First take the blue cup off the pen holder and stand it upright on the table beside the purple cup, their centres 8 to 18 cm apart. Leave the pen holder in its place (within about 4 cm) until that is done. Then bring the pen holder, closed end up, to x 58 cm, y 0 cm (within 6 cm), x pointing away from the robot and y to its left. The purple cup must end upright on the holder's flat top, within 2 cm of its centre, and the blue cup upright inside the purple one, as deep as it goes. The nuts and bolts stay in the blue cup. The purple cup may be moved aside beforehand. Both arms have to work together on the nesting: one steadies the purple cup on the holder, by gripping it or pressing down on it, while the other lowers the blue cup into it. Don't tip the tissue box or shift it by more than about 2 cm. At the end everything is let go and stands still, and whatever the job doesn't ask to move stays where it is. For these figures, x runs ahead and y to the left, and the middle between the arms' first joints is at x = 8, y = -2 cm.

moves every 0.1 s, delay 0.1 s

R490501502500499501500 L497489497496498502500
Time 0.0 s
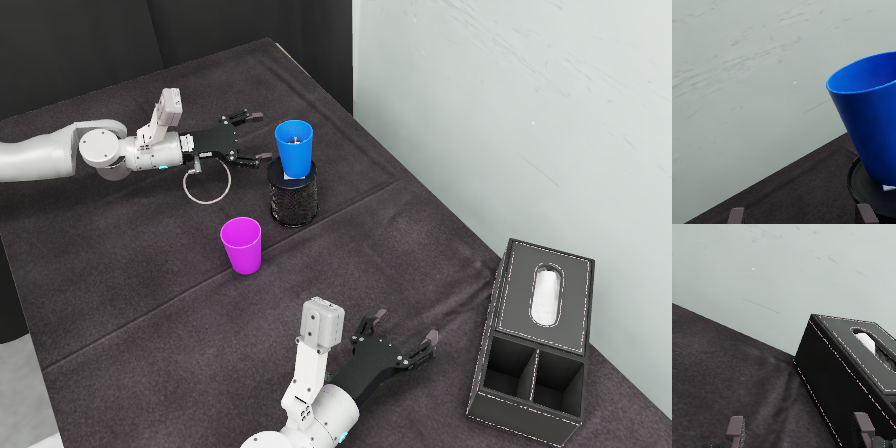C550 R525669346565511576575470441072e427645240 L471667441596507526522535409073e333644403

R480501504500498502500 L495478493492496504500
R460503508501495505500 L494460481486494506500
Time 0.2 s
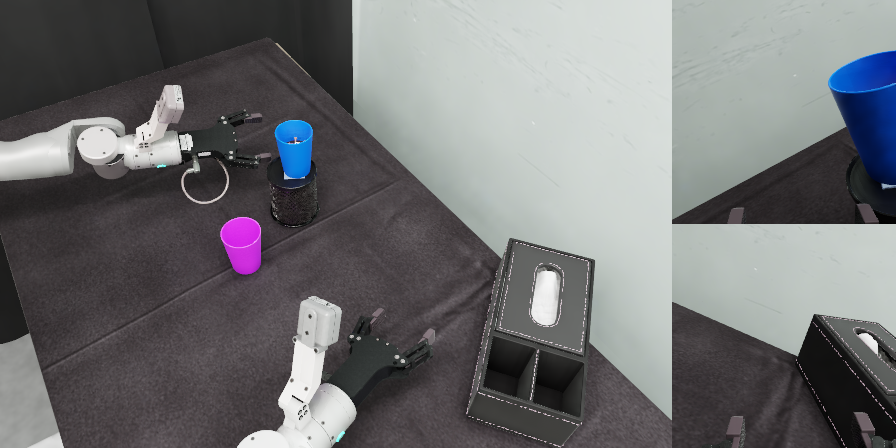C550 R523669347564512576575470441072e426645239 L470666440595512528523532408073e332644403

R446505511501494507500 L493453472481492508500
R435507516500493508500 L497453459480491508500
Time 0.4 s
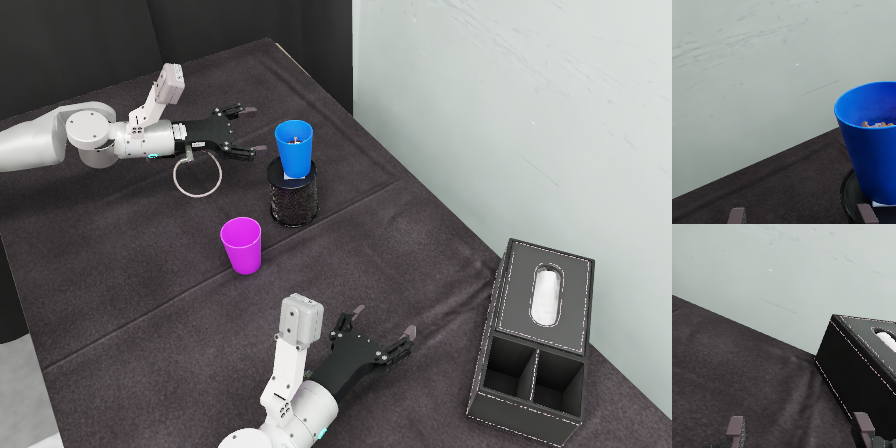C550 R512670350560514579579475444072e423645236 L468657435591525532528519406073e331644402

R432508519500492508500 L502462453480491508500
R432509522501491509500 L507473457485494505500
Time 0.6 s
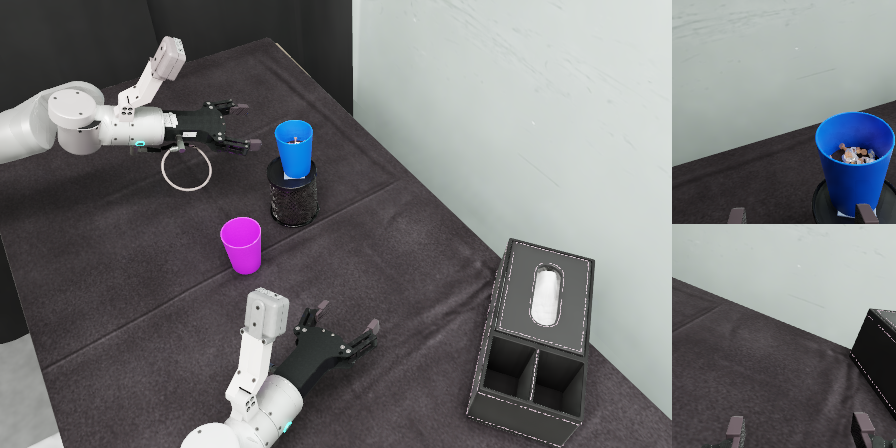C550 R499671354555517582583479449072e419645234 L467652426586537534534508406073e335647398

R434510524501492509500 L508479469490496502500
R436510528501492509500 L505490485494498501500
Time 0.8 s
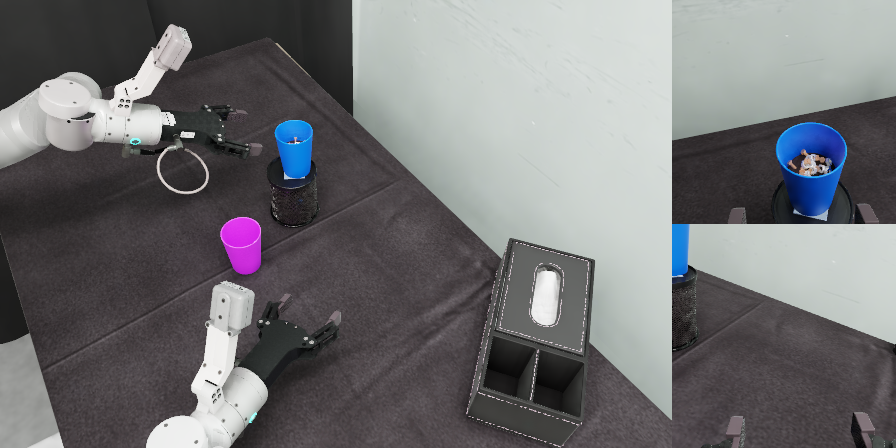C550 R490673357550519584586483452072e416646233 L468649421585541534536503407073e340650395

R437510532501491509500 L503493495
R441511533501492509500 L500496501
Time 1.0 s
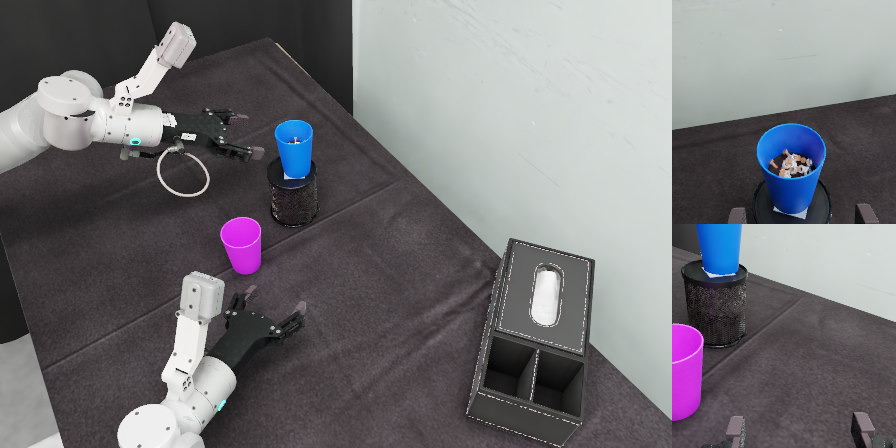C550 R477675363544522587590489457072e414647234 L469648418584543533536500407073e343651392

R444511533502492508500 L500497501
R460508525502494506500 L500498500e498497506
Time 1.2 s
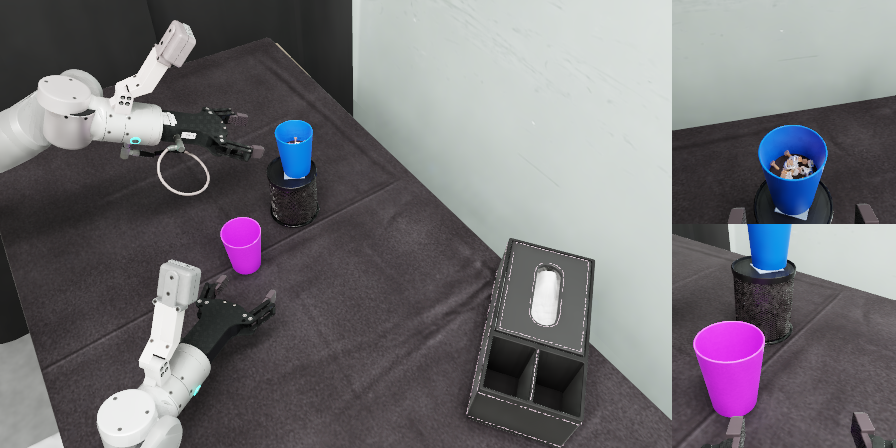C550 R463677371536523590593496463072e411649237 L469647418584543533537500407073e343651392

R474507517500496504500 L500498500e498497507
R488503508 L500498501
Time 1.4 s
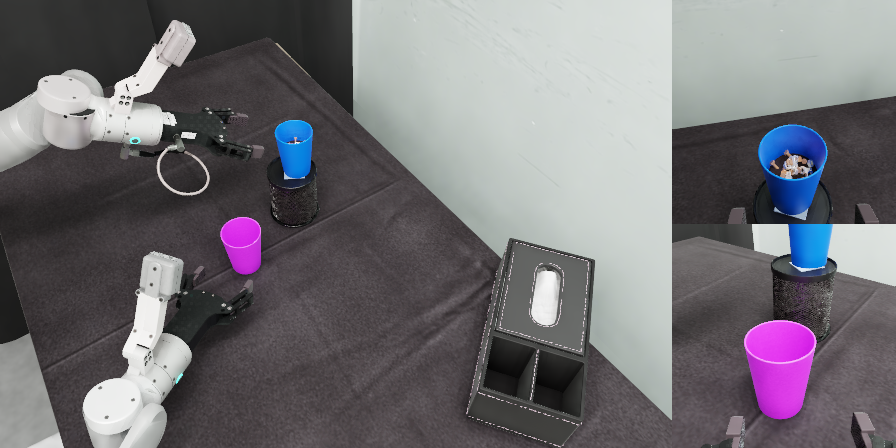C550 R459679374534524591594498466072e410650239 L469647418584543533537500407073e343651393

R495500504
hold
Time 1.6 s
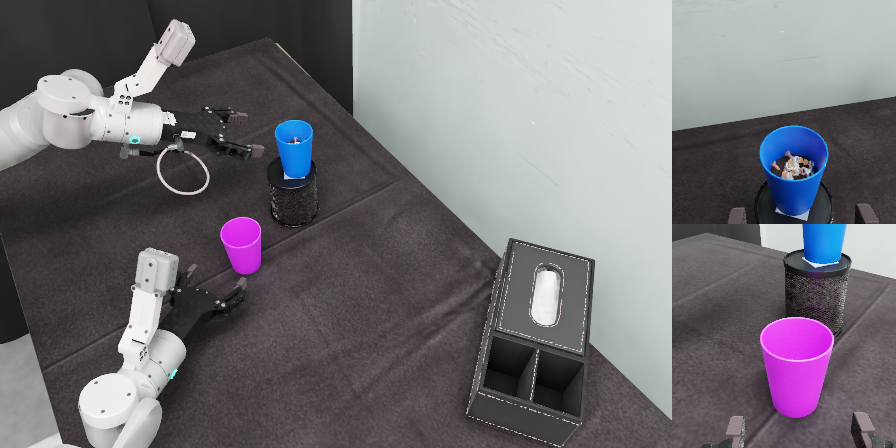C550 R457679375532525591594499467072e409651239 L469647418584543533537500407073e343651393

hold
hold
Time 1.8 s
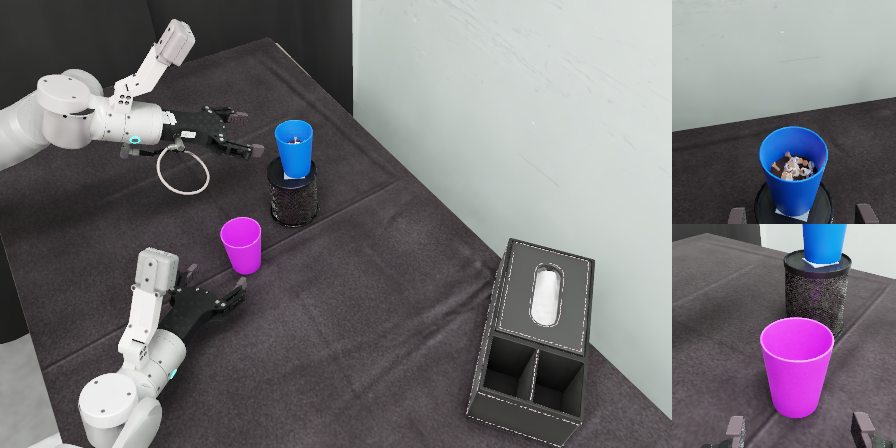C550 R457679375532525591594499467072e409651239 L469647418584542533537500407073e343651393

hold
hold
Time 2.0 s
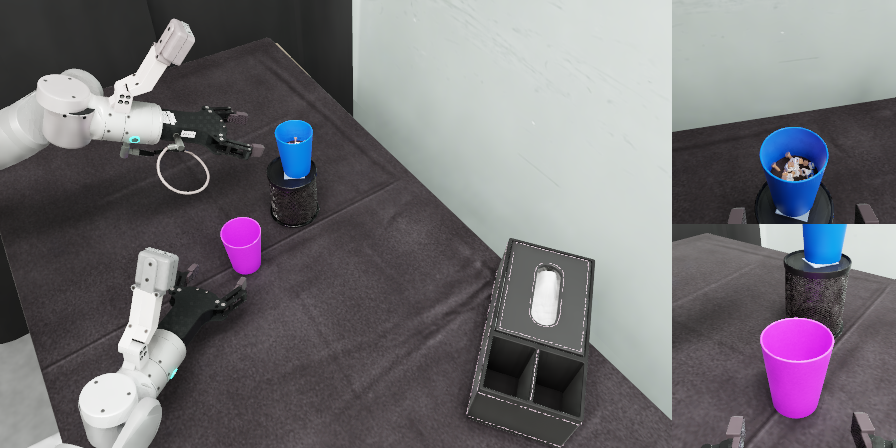C550 R457679375532525591594499467072e409651240 L469647418584542533537500407073e342650394

hold
L508504503
L516507506
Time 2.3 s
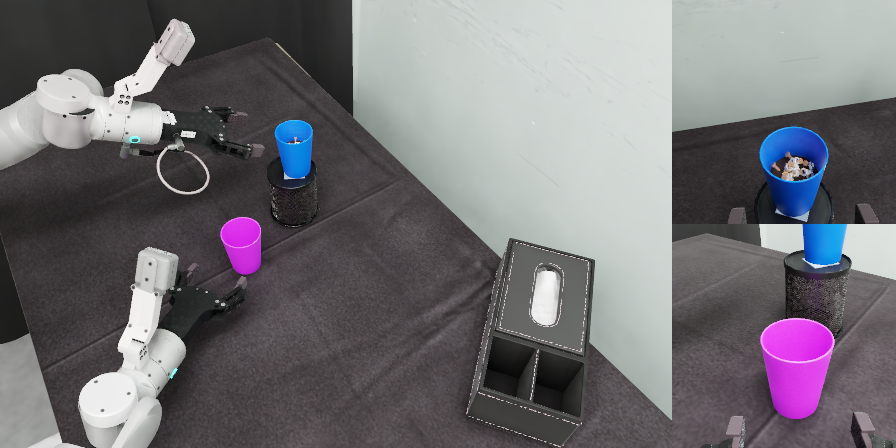C550 R457679375532525591594499467072e409651240 L470647418584542533537500407073e343650394

L524513511
L530515513
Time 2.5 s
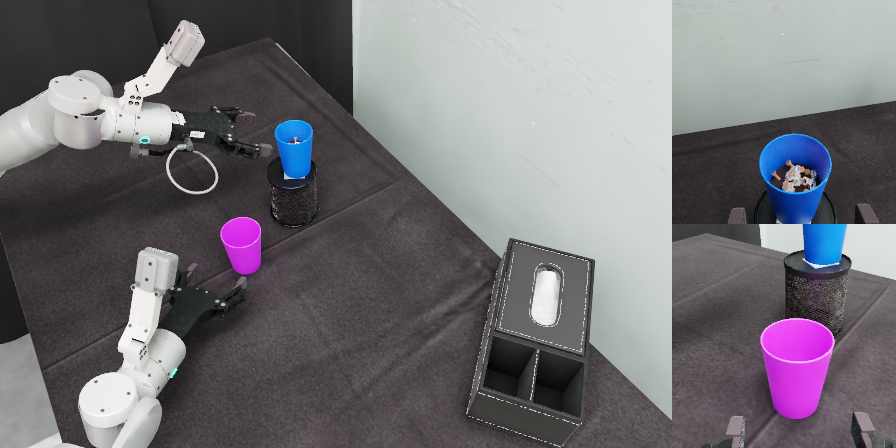C550 R457679375532525591594499467072e409651240 L473648420584542533537500407073e345650395

L528515512
L525513510
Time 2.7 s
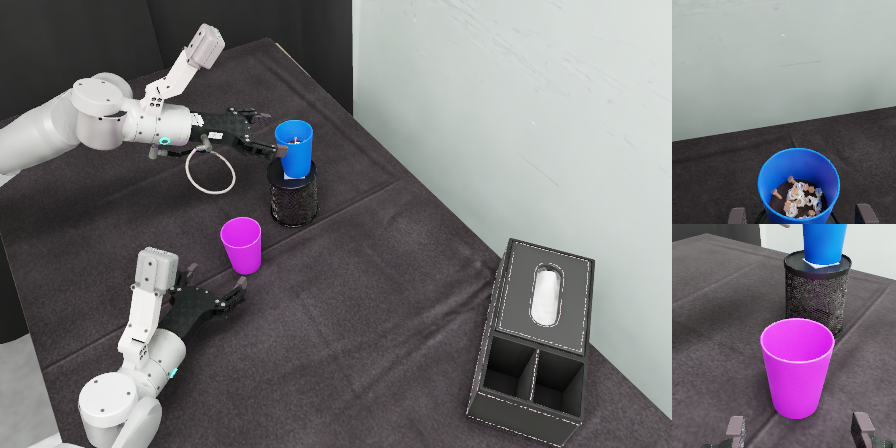C550 R457679375532525591594499467072e409651240 L479651422584542533537500407073e350649396

L519511507
L514509506
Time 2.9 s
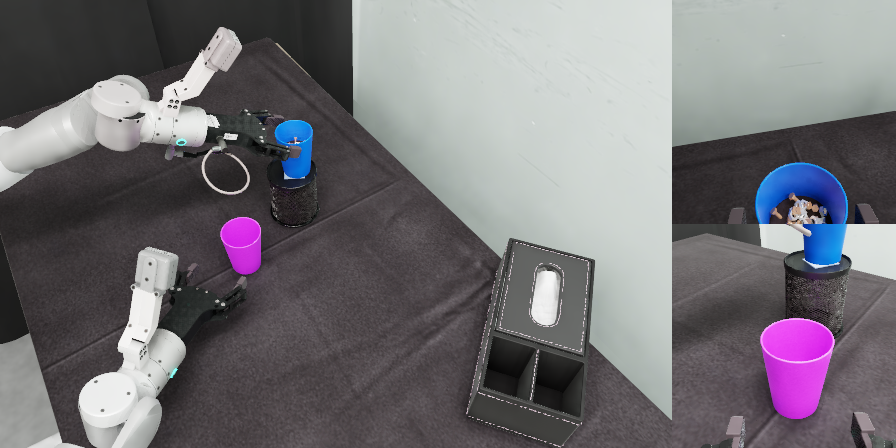C550 R457679375532525591594499467072e409651240 L484653424584542533537500407073e353648397

L507505503501500500472
L503503501501500500472
